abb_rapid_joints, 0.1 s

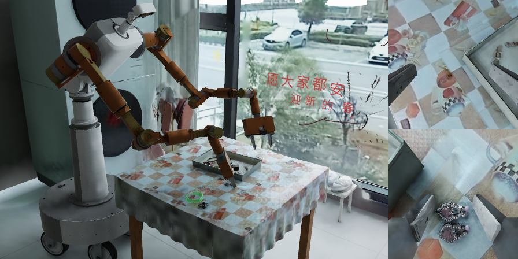R joints -6 79 50 -64 19 67 28, 600 -55 14, 39 15 -91, 36 -93 0, 42. L joints -1 77 -69 -62 -35 72 23, 676 232 95, 33 -41 -85, -78 -63 0, 84. Camera 999 -1677 881, -32 88 -34, 94 34 0
T_ROB_R: MoveAbsJ [-5.6,79.0,49.7,-63.6,18.9,66.9,28.1], vmax, fine, tool0;
T_ROB_R: g_MoveTo 41.7;
T_ROB_L: MoveAbsJ [-0.7,77.1,-69.3,-62.0,-35.4,71.6,22.5], vmax, fine, tool0;
T_ROB_L: g_MoveTo 84.0;

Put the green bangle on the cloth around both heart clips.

T_ROB_R: MoveAbsJ [-5.4,78.6,49.8,-65.1,19.5,68.3,28.2], vmax, fine, tool0;
T_ROB_R: g_MoveTo 40.9;
T_ROB_L: g_MoveTo 83.9;
